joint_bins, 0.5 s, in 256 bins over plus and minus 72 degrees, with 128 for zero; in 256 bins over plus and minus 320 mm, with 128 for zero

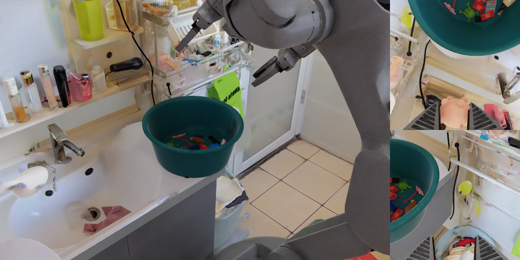R joints -78 -43 24 -148 21 -68 38, 434 -226 231, 56 39 -73, 64 -76 8, 50. L joints -90 1 126 -122 -28 49 -57, 521 50 405, 57 31 -76, -55 83 -7, 34. Base. Camera -429 743 876, 65 -51 -57, -62 -79 0

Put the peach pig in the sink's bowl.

127 127 129 128 130 129 126 106 151 172 125 102 84 181 189 62 128 128 128
